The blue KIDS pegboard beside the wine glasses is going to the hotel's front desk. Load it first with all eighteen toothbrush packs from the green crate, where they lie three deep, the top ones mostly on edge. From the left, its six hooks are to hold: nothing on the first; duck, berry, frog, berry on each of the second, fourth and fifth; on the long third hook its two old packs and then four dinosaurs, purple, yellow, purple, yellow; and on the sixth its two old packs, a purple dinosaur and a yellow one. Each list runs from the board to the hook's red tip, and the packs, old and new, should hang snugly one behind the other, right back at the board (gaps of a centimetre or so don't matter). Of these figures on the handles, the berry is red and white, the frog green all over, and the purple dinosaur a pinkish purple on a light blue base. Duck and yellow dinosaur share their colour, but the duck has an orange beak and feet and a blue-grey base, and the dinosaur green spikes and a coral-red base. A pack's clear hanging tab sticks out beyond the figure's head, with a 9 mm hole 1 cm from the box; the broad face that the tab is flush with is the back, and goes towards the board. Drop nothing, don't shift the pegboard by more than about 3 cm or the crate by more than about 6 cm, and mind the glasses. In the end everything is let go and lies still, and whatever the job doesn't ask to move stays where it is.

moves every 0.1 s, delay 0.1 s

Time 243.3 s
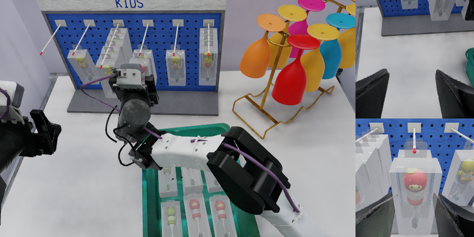C550 R470622403509475596600502491048 L420618357514526596599499486067

R499510505
R499511505
R499511505
R499511505
R499511504
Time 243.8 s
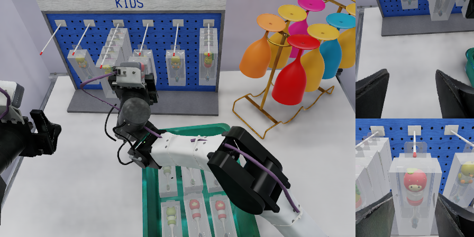C550 R470622403509475596600502491048 L420618357514526596599499486067

R499510504
R500510504
R499509503
R499507502
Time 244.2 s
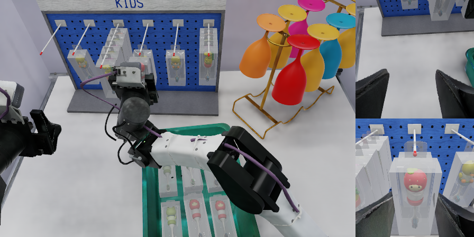C550 R470624404510476597600501490049 L420618357514526596599499486067

R499504500
hold
R499498499
R499498499
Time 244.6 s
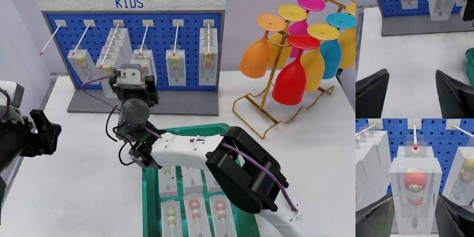C550 R470625404509476597600500491049 L420618357514526596599499486067

R499498499
R500498499
R499498499
R499498499
R500498499
R500498499
R500498499
R500498502
R500497504
R500497504
R501498504
R501500504
R502502504
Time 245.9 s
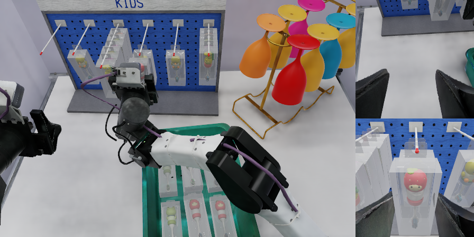C550 R469624404509476597600501491049 L420618357514526596599499486067

R502502504
R502502504
R501502503
R501502503
R501502503
R501502502
R501502502
